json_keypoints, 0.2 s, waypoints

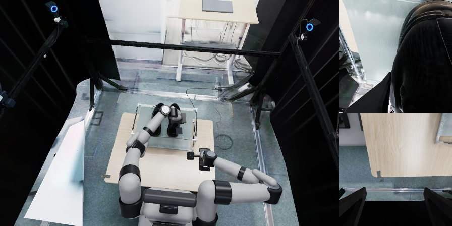R 304 -193 251, 2 -1 -100, 100 -2 2, 89. L 575 -27 266, 24 -10 -97, -9 99 -12, 17. Camera -120 5 1418, 55 3 -83, 8 -100 2
{"right": {"points": [302.0, -192.2, 371.2, 249.5, -192.2, 250.2, 358.8, -194.4, 252.2]}, "left": {"points": [546.3, -15.0, 381.9, 573.7, -8.6, 263.8, 577.2, -44.8, 268.3]}}

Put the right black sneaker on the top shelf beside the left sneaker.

{"left": {"points": [545.6, -16.9, 379.7, 571.9, -4.4, 260.4, 576.7, -55.8, 267.4]}}
